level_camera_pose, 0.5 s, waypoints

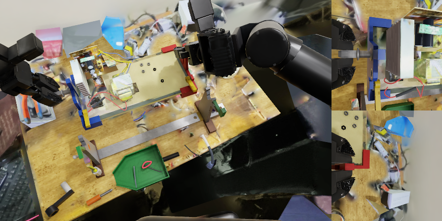R 60 610 485, -26 72 64, 93 0 37, 12. L -329 642 338, 36 93 11, 35 -3 -93, 14. Camera 823, 0 91 41, 100 0 0
R515653371474572564593500537012 L418660334536593511535497407014

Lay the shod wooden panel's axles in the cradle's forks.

R530644335474570566593500537000 L432653297536592514536500407000
